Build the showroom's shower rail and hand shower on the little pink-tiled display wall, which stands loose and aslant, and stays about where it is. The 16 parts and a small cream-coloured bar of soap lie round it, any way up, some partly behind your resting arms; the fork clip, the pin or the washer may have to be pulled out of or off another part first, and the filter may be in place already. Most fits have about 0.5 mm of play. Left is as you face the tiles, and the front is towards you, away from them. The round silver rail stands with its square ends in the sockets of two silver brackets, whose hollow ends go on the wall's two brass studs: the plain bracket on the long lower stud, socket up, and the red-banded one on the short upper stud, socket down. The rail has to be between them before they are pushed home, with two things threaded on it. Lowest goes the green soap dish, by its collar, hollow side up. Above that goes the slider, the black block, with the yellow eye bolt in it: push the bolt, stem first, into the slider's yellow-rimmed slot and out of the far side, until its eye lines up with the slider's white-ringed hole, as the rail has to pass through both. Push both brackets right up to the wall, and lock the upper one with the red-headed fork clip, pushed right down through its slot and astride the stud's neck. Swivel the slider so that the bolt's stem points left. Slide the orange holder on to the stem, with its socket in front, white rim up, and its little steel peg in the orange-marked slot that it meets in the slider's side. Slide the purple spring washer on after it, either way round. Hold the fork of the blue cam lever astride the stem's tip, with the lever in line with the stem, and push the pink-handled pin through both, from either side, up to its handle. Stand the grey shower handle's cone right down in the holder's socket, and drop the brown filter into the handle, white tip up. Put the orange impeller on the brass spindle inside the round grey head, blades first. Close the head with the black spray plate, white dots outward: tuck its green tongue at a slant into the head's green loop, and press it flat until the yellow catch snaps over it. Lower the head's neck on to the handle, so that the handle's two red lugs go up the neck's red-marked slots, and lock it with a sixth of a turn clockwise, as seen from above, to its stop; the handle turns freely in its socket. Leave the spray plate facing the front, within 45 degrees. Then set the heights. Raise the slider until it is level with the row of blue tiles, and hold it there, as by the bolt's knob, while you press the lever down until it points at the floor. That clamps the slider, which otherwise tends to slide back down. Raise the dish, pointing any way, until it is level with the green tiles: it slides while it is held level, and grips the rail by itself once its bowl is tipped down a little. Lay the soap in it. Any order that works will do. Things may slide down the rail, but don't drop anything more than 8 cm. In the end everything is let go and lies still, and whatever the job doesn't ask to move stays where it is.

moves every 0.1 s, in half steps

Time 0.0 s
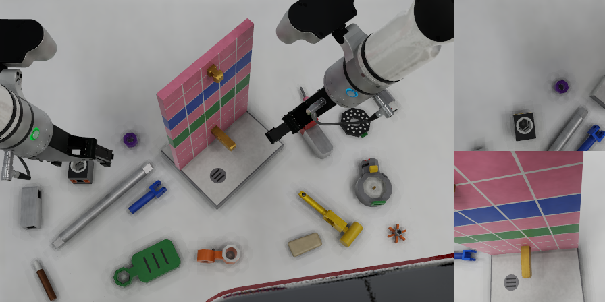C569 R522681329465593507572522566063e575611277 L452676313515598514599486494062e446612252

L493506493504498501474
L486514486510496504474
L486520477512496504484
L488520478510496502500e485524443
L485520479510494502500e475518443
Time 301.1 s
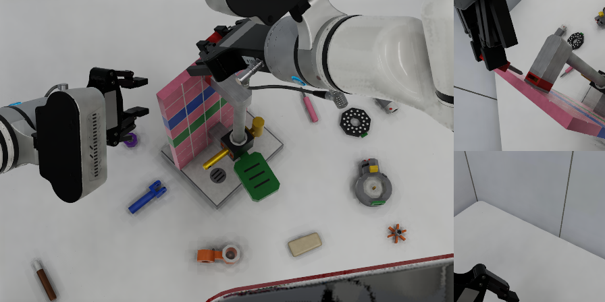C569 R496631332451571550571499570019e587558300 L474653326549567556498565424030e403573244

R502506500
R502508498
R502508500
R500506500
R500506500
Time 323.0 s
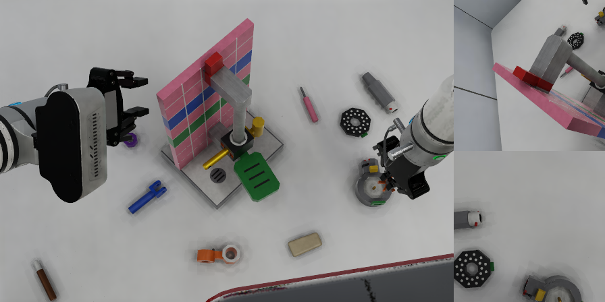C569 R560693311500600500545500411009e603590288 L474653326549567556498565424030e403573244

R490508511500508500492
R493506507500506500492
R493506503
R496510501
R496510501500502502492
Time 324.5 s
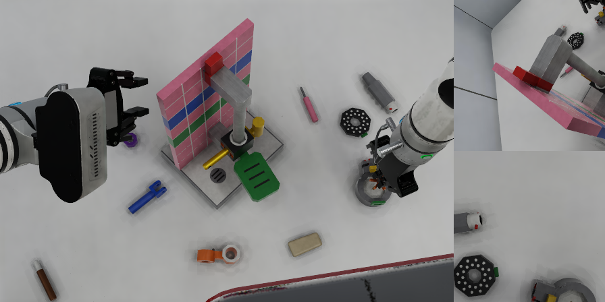C569 R558698313499600501541501409009e600593287 L474653326549567556498565424030e403573244

R500508498
R498508498
R500508498
R501508496
R500506498
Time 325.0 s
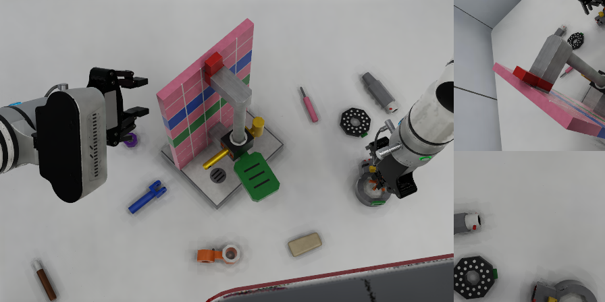C569 R558699313499600501541501409009e599594287 L474653326549567556498565424030e403573244

R500504498
hold
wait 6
R498502498500502500492
R496506497
R498504500
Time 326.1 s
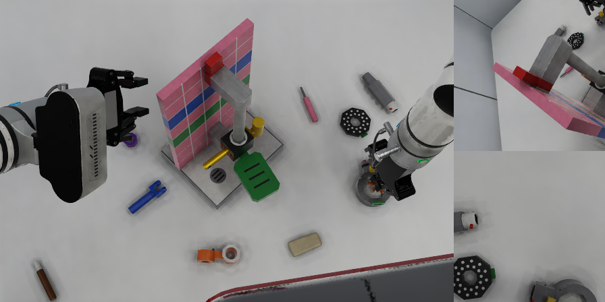C569 R558700313499600500540501408009e599594287 L474653326549567556498565424030e403573244

R500504500
R500504500
R500506500
R500504502
R500504500
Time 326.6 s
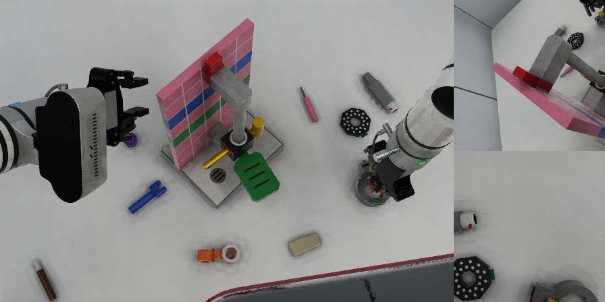C569 R558701313499600500540501408009e598595287 L474653326549567556498565424030e403573244

R500504500
R500506500
R502506502
R500504500
R500502500
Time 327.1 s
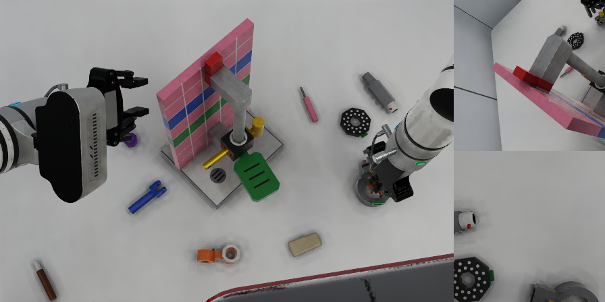C569 R558702313499600500540501408009e598595286 L474653326549567556498565424030e403573244

R500504500
hold
R500504500
hold
R500502500
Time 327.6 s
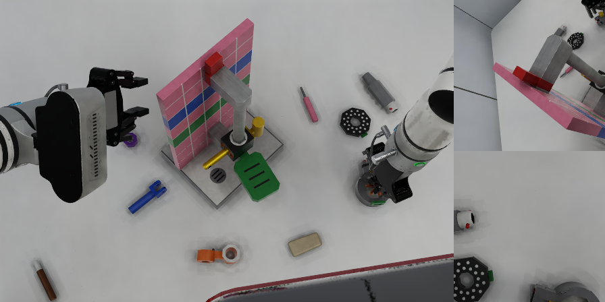C569 R558703313499600500540501408009e598596286 L474653326549567556498565424030e403573244

R500502500
R500504500
R500504500
R500504500
hold
R500504500
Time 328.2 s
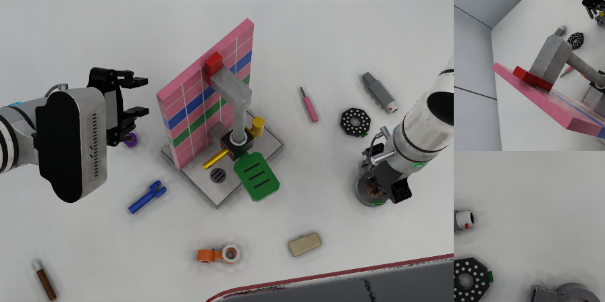C569 R558704313499600500540501408009e597596286 L474653326549567556498565424030e403573244

R500504500
R500504500
R500504500
R500506500
R500506500
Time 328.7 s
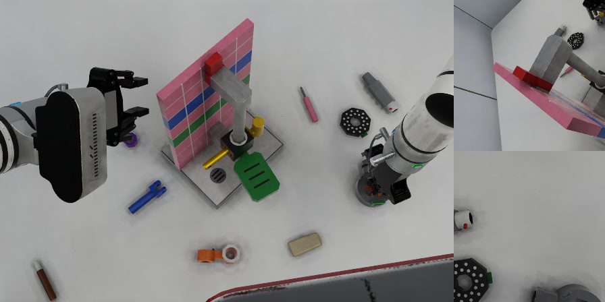C569 R558705313499600500540501408009e597597286 L474653326549567556498565424030e403573244

R500504500
hold
hold
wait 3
R500500500500500498514
R500500500498500498506
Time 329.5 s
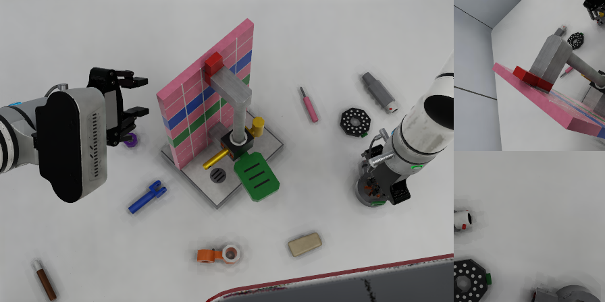C569 R558705313500600500540500408013e597597286 L474653326549567556498565424030e403573244

hold
hold
hold
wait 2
R500480500
R500460500
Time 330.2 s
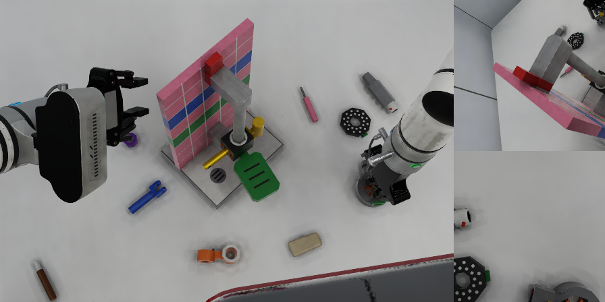C569 R557703312500600499540499408014e597596286 L474653326549567556498565424030e403573244

R503452507502506500500
R505456509504512501500
R504466513504524503500
R503472517506532503500
R505478519506536503500
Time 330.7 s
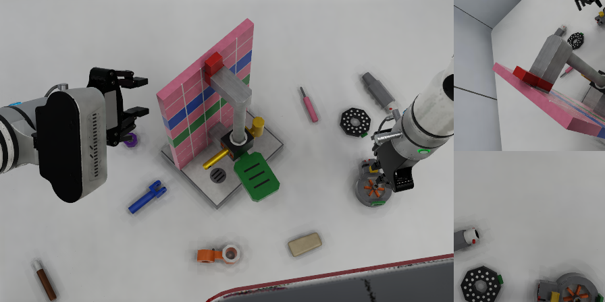C569 R557694315498600503520503402014e601592287 L474653326549567556498565424030e403573244

R501482520505536505500
R502486525505536505500
R502488525505536505500
R501492529503536505500
R501494529503536505500
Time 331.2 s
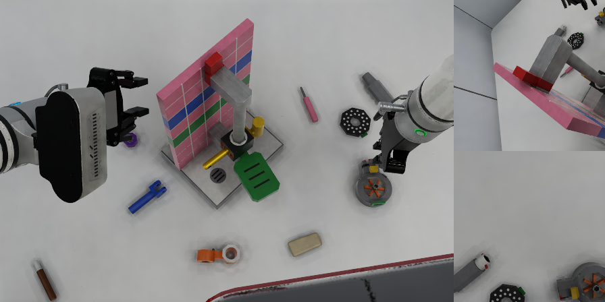C569 R556690322495599508486508401014e602592286 L474653326549567556498565424030e403573244

R501498516502522502500
R497500516501520504500
R498500524503530507500
R499500518503522505500
R499502518501520504500
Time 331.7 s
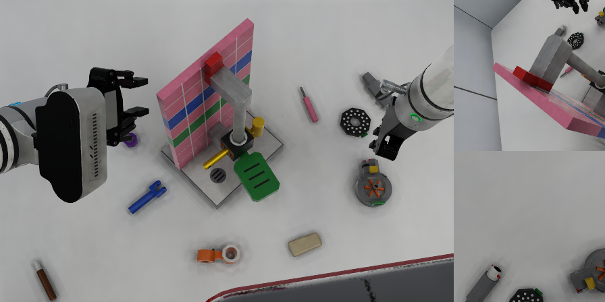C569 R556690327493599512465509407014e602593286 L474653326549567556498565424030e403573244

R496502524501528506500
R497502520501524504500
R495502519503520505500
R494502523503524507500
R496502522501524506500
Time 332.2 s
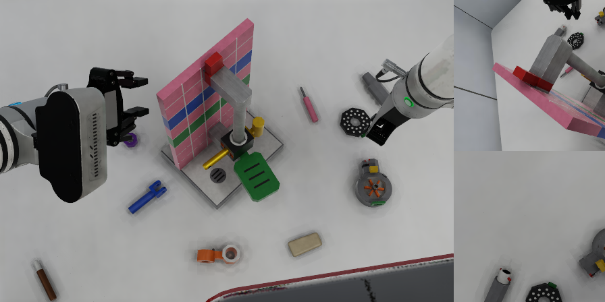C569 R555690332491598515445508417014e601594286 L474653326549567556498565424030e403573244

R499502518501522506500
R497500518501520506500
R499502516501518504500
R500502514501516504500
R496500510502508502500
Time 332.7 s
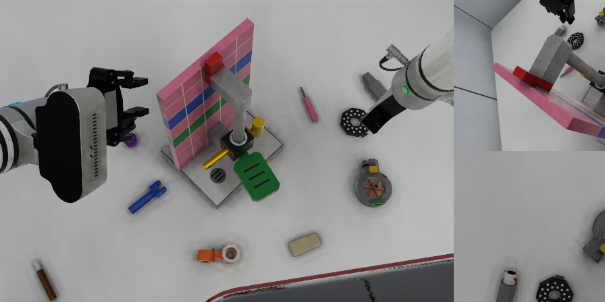C569 R554690336489598518432506427014e600595285 L474653326549567556498565424030e403573244

R498502510502508502500
R500502510499512504500
R500500512499514504500
R498500510501512504500
R496500510502510502500
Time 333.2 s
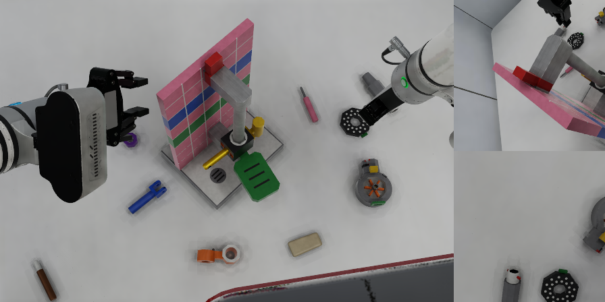C569 R554690339488597519424504435014e599596285 L474653326549567556498565424030e403573244

R499500508500508502500
R499500508500506502500
R499500506502508502500
R499500506502508502500
R497500506500506502500
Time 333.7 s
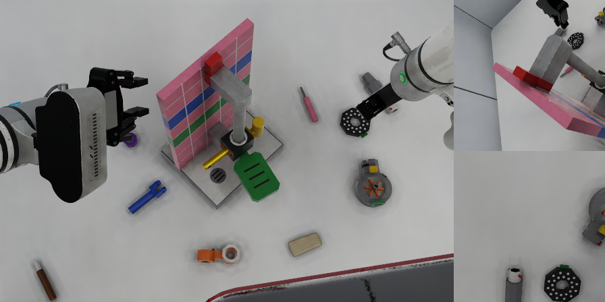C569 R554690340488597521420503440014e598596285 L474653326549567556498565424030e403573244

R499500508499508504500
R497498506499508504500
R499498506502508502500
R501500506500508502500
R499500506500508502500
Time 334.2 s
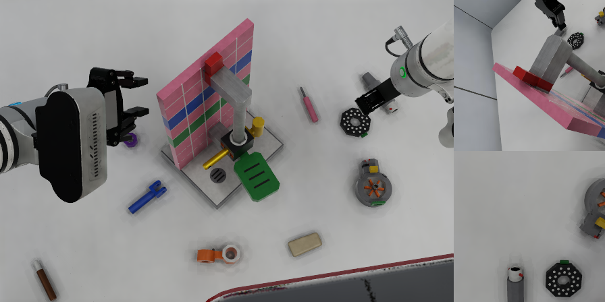C569 R554690342487597521416501446014e598597285 L474653326549567556498565424030e403573244

R499500506502508502500
R497500506502506502500
hold
hold
hold
hold
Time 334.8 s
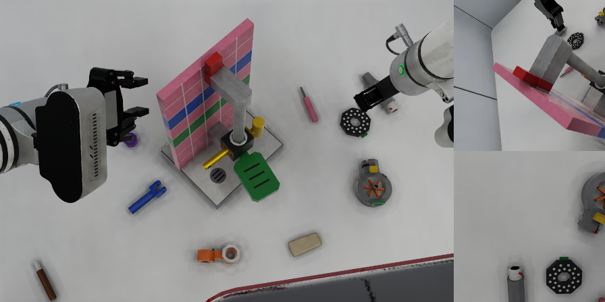C569 R553690343487597522414500449014e598597285 L474653326549567556498565424030e403573244

R502512498500500500540
R503524496500500500540
R503532494498500500534
R503532494498500500515
R503528494500500500505
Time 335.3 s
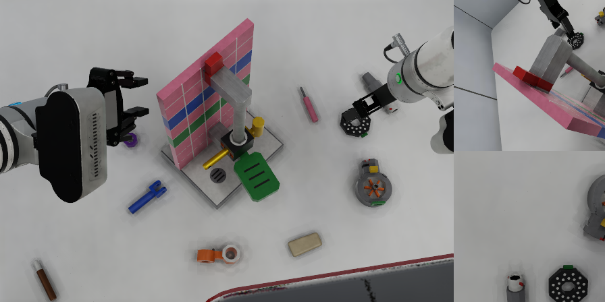C569 R554695342487597522414500449060e596599284 L474653326549567556498565424030e403573244

R501522494
R503522494
R500522498
R500522500
R500520500
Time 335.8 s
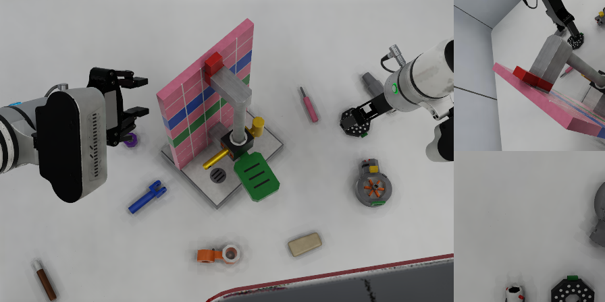C569 R554701342487597522414500449060e594601283 L474653326549567556498565424030e403573244

R498516500
R498514500
R498514500
R496512499
R496510499
